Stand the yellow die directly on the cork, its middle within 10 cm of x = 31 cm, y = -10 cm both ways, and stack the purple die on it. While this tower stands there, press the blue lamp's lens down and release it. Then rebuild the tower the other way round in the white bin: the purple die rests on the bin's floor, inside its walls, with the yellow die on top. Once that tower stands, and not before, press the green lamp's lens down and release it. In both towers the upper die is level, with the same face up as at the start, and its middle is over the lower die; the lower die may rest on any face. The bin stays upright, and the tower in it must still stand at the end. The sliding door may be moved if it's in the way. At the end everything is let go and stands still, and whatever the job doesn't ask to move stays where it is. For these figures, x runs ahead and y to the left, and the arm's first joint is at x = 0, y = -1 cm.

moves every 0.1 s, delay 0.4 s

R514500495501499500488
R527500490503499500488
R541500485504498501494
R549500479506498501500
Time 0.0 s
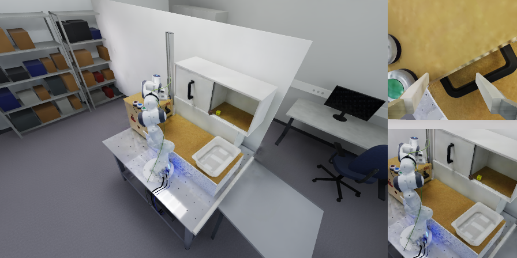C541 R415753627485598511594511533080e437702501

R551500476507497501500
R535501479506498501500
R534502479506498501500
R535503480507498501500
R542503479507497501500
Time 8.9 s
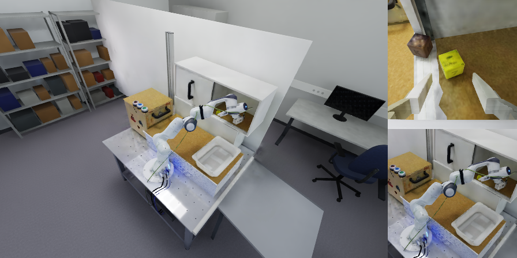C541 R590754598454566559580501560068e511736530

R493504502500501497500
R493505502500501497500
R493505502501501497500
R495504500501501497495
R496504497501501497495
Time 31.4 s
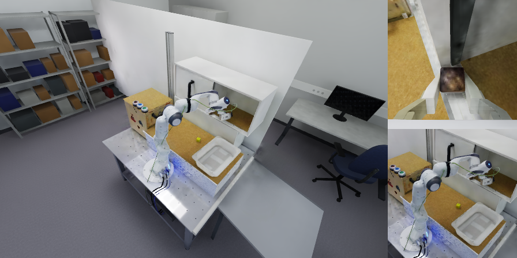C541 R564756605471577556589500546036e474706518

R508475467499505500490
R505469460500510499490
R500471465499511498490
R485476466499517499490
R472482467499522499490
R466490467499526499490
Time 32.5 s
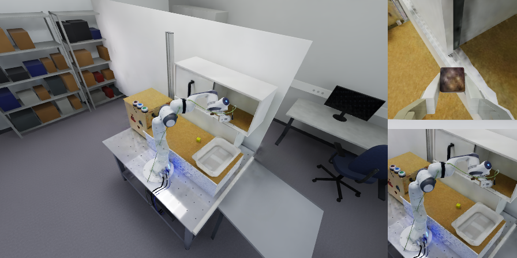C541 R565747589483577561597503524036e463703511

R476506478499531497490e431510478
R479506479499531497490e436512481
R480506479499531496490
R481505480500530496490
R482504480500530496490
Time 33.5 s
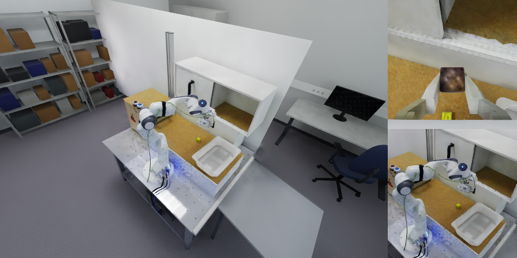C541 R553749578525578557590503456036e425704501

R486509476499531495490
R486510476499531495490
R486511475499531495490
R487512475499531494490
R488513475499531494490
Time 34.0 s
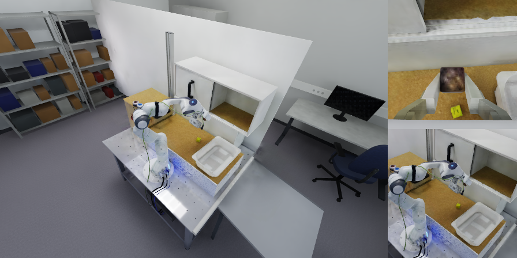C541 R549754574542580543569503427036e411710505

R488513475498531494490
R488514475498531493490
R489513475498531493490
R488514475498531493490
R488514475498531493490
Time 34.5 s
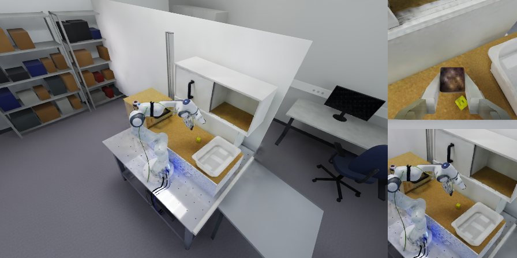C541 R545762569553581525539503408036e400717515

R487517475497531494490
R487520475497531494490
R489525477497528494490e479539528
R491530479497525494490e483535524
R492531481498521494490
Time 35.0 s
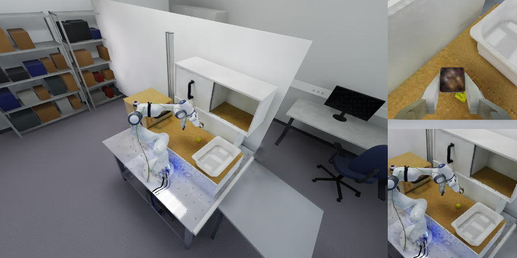C541 R542772565559581504504502400036e392727527

R494533484498517495490
R497530487499514494490
R499525490499511494490
R502512493500507493490
R504507495500504493490
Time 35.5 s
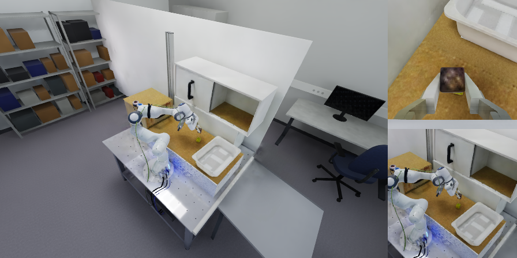C541 R538787560557581484474499403036e388735536

R505505497501503493490
R505505498501502493490
R505505498501502493490
R505503499501502494490
R505502500501501494490
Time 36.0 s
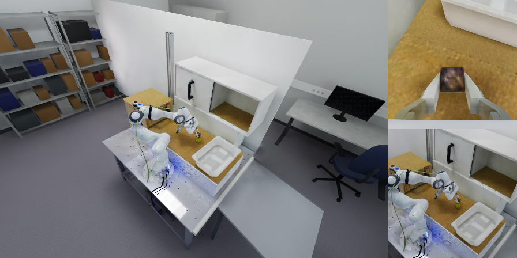C541 R536799558554581476463497407036e388738540

R506501500501501494490
R506501501502501495490
R506501501502501495490
R506499501502500495490e496510505
R505496501501500495490e495510504
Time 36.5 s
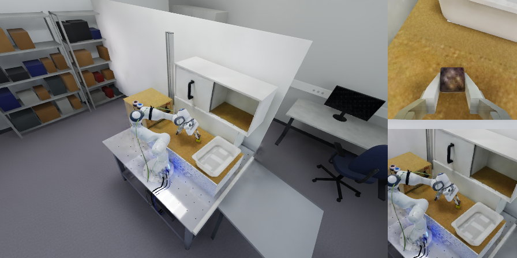C541 R536804557554580474461497408036e389739541

R504495500501500495490
R504495499500500496490
R504495499500500496490
R503495499500500496490
R503495499499500496490
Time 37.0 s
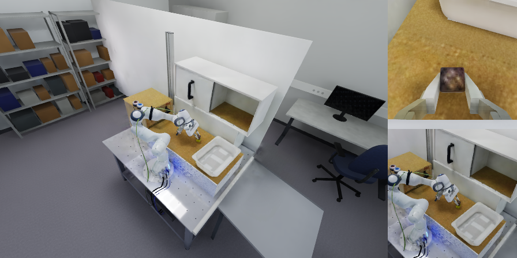C541 R537806558555580475460499408036e389739543

R502495498499499496490
R502495498
R501496498
R500496499
R500497501
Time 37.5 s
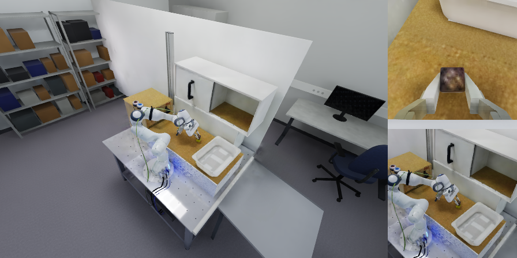C541 R537806558556579475460499408036e389739543

R499498502
R499499502
R498500502
R498500502
R499500502
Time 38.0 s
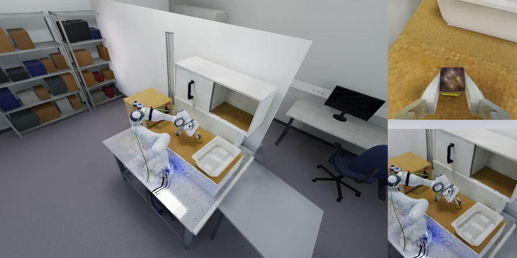C541 R538805557558577474460500408036e388742544

hold
hold
hold
hold
R500502500
R499504500
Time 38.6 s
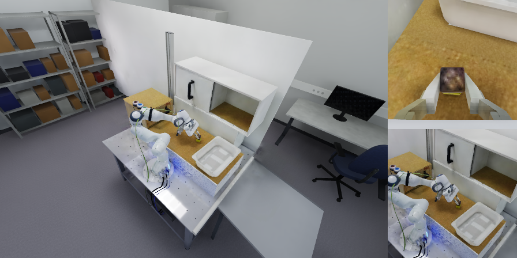C541 R538805557559577475461500408036e387742543

R499505500
R499505500
R500504501501500501514
R500504501501500501513
R500503501500500501510
R500503501
R500503501
R500502501
R500491501500500500510
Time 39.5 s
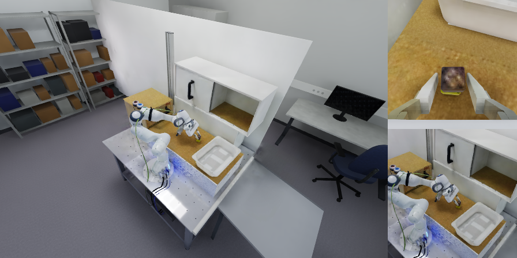C541 R538805557558577475460500408048e387741543

R499481501500500500510
R498467502500500500505
R496455502
R494450502
R493449501
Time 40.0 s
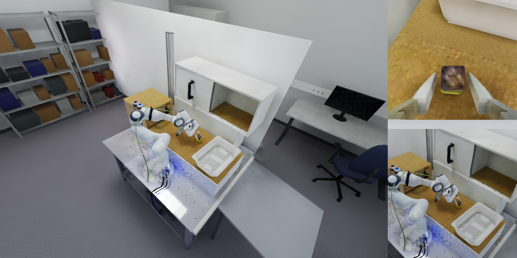C541 R538805557558578476461500408055e388741543

R493462499497502500500
R494476497497502500500
R494487496497502500500
R495492495496502500500
R495492495497502500500
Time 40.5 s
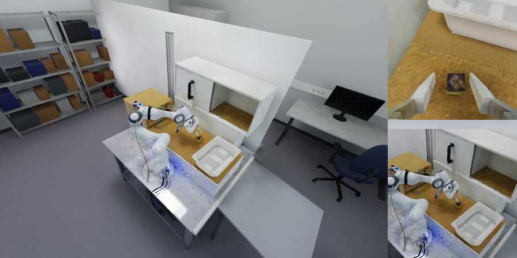C541 R538792559558578478462503408058e386741541

R495492495497502500500
R496493496497502500500
R497494497
R499497498
hold
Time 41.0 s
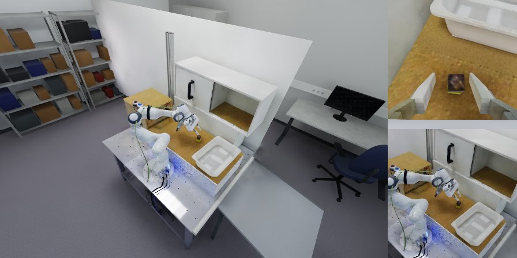C541 R537789559558578477462502408058e386742540

hold
hold
hold
hold
hold
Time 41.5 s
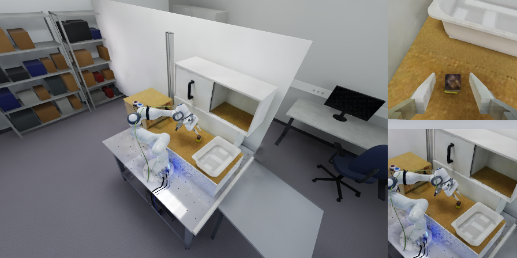C541 R536787558558577475461499408058e384744541

hold
hold
hold
R500501502
R500501502
R500501502
R500501502
R500501502
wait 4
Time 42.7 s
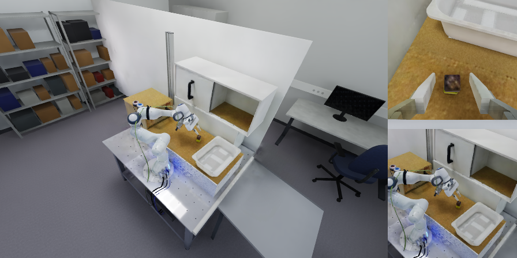C541 R536787558558577475460500408058e385744541

hold
R494488505500498500460
R487476509501496500460
R472463517501490502464
R458455522502483503484
R446454526501477504500
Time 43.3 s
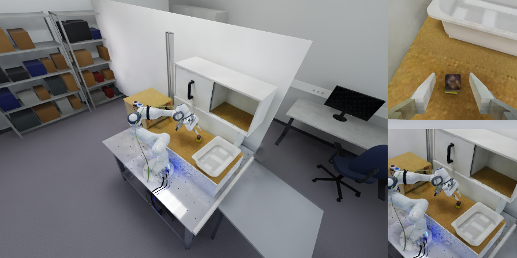C541 R536787558558578475461500408050e384744540

R440457526500473504500
R443465522500474503500
R448471518499476503500
R456477513498478503500
R459479512498479503500
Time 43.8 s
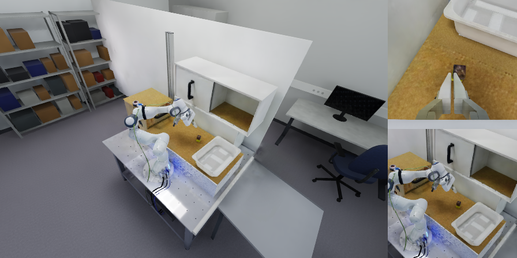C541 R526774566558580485474501403004e380744530

R460479513498479503500
R460480513498480503500
R458480514498479503500
R456480515498479503500e500503462
R456481515499479503500
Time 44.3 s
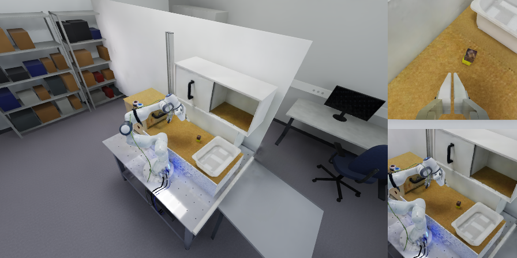C541 R508764575557582501500501400004e375747512

R455482515499479503500
R455483515498478503500
R455483516498478503500
R467489511498483503500
R467490512498484503500
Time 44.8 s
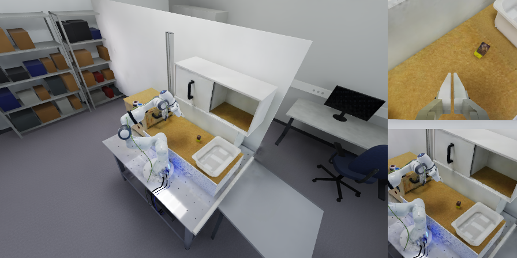C541 R494756582553584513522501403004e375747501

R465490514498482504500
R459489517498480504500
R466491515499483505500
R463491516500482505500
R461492517499481505500
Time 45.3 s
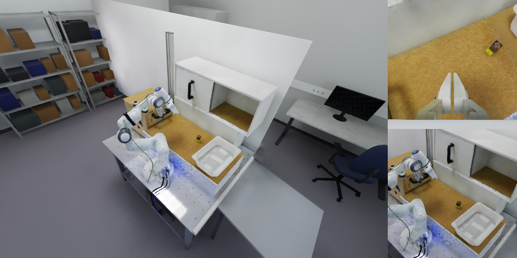C541 R481751586549585520539499408004e376747492

R456491520499479505500
R463493516499483505500
R461493516498483505500e513486485
R459494518498482505500e514485486
R454494521498480505500
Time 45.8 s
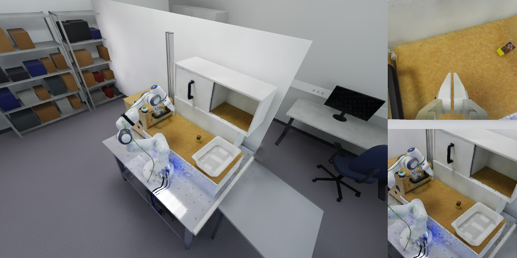C541 R467746592544586527555498417004e378745486

R462496517498483504500
R461497518497483504500
R458498518497482504500
R453497521497481504500
R461498517498484503500
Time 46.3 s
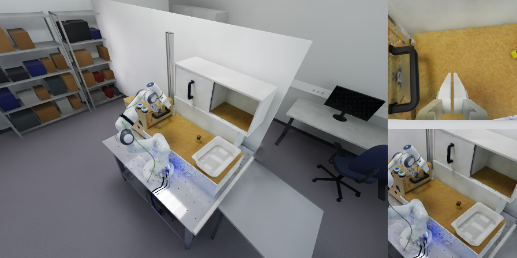C541 R454743597536587533568499427004e382741481

R460498517498484503500
R457499517497483503500
R452499519497481504500
R461499515497484503500
R460499515497484503500
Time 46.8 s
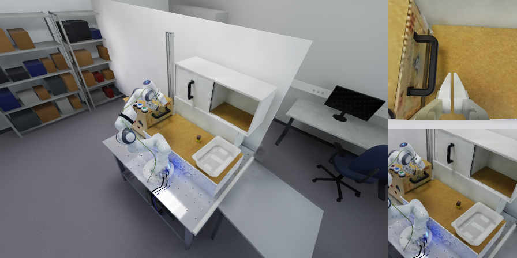C541 R440741603529589536579499438004e385737479

R457500516497484503500
R451500518497482504500
R460501515497485503500e512485502
R459500515497484503500e513484503
R457500516497483503500
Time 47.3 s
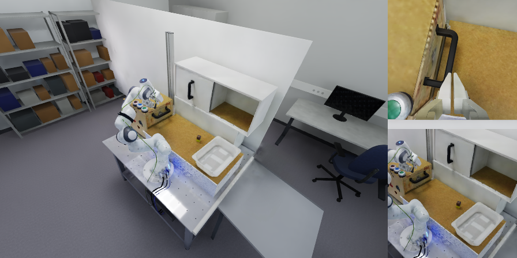C541 R427740608523590538587498451004e388734479

R452499518497482503500
R461499515498485503500
R459499516498485503500
R457499517498484503500
R451499519497482503500
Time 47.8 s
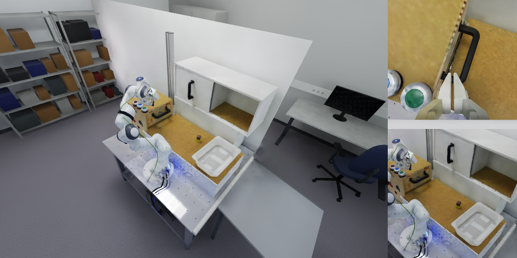C541 R413740614517591538593498464004e391730481

R460498516498485503500
R460498517498484502500
R459497519498484502500
R454497522498482502500
R463497519499486502500
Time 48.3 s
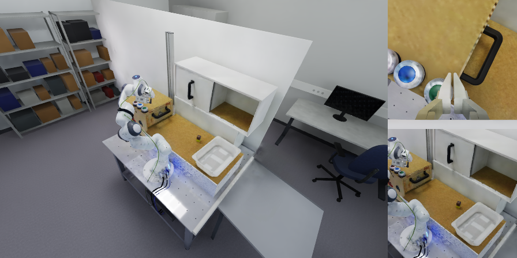C541 R400740618511592537597498476004e394726483

R464505520499486502500
R464512520499485502500e506491517
R467514518500486502500e504493514
R474521515500489502500
R482523511501491502500
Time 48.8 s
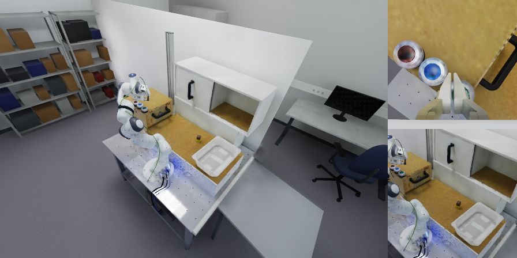C541 R385740623505594535600498492004e397722489

R488522509501493502500
R494523508501495502500
R497522506502496501500
R498520506502496501500
R498516505502496501500
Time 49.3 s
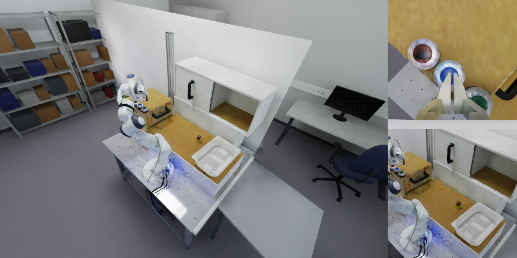C541 R375746626500594533600499502004e398720492

R498514504503496501500
R498512503503496501500
R498511503503496501500
R497510502503497500500
R497510501503497500500
